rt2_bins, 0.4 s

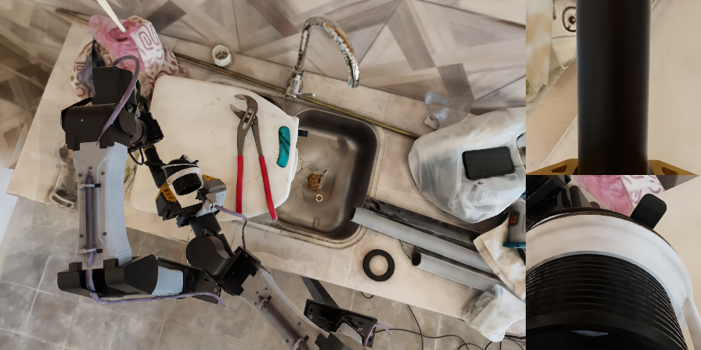R 270 254 225, 72 67 -15, 44 -62 -65, 93. L 356 392 211, 12 24 -96, 65 -76 -10, 27. Camera 258 67 858, 12 3 -99, 26 -97 0

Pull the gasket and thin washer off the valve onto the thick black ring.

0 128 128 128 128 128 128 1 128 128 128 128 128 128 255
